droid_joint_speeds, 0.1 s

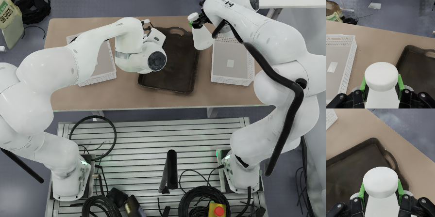R joints 8 -2 7 -127 55 150 -77, 612 -203 208, 44 54 -72, 77 -64 -1, 46. L joints -18 -4 -31 -127 64 130 -106, 490 58 208, 76 22 -62, 28 -96 0, 46. Camera -289 -12 1153, 42 -2 -91, -4 -100 1

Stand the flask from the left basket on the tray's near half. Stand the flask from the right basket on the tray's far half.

[0.02, 0.17, -0.03, 0.07, 1.28, -0.30, -1.40, 0.92, -0.25, 0.41, -0.27, 0.17, 0.72, -0.73, -0.72, 0.92]
